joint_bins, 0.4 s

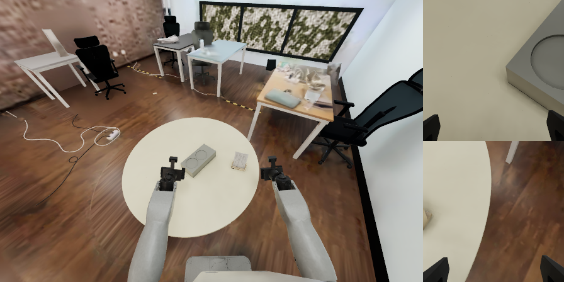R joints 6 -10 -1 96 1 -40 2, 588 -300 140, 77 -8 -64, 3 -99 16, 76. L joints -6 8 0 -96 0 40 0, 588 283 136, 76 8 -64, -2 -99 -14, 89. Torso joints -135. Base. Camera 159 63 885, 66 -1 -75, -1 -100 1

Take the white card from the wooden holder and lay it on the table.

109 100 151 127 130 91 164 101 128 128 128 128 128 128 128 253 128 128 128 128
